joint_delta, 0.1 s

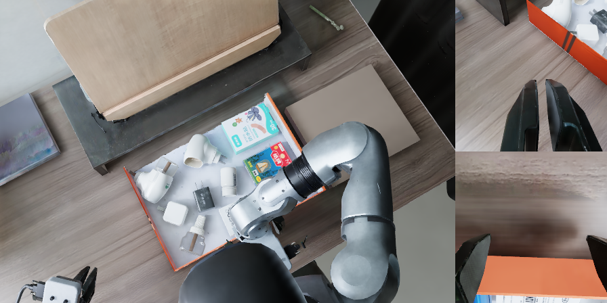R joints -83 -46 98 -27 -19 -3 67, 127 -67 21, -21 -2 -98, -1 100 -2, 80. L joints 35 64 34 -32 -49 23 -39, 204 210 114, 60 -56 -58, -68 -74 2, 7. Camera 90 13 975, 22 -11 -97, -46 -89 0

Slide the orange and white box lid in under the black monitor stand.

R487497496522483489492501 L500500500500500500500499
